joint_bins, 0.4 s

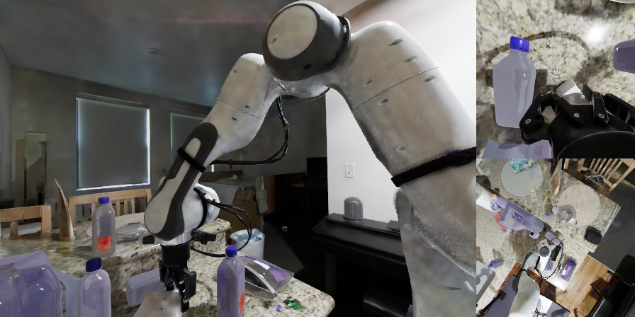R joints 22 22 -6 -127 5 148 -83, 525 147 23, -2 0 -100, -99 -10 2, 66. Camera 30 398 406, 71 -71 1, -71 -71 -2

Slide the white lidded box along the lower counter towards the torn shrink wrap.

131 129 129 130 128 128 132 192
